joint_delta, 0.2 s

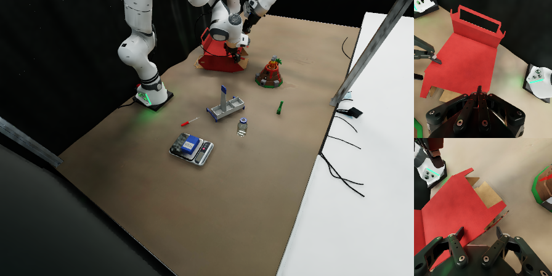R joints 17 23 41 -131 35 158 -47, 268 -5 111, -23 44 -87, 88 -29 -38, 86. L joints 7 4 -48 -133 -24 111 118, 244 180 193, -54 -9 -84, -50 83 23, 0. Camera 811 -1087 771, -37 48 -80, 84 54 -6

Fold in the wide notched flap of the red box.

R501505498497499506497499 L515519512506512505568501
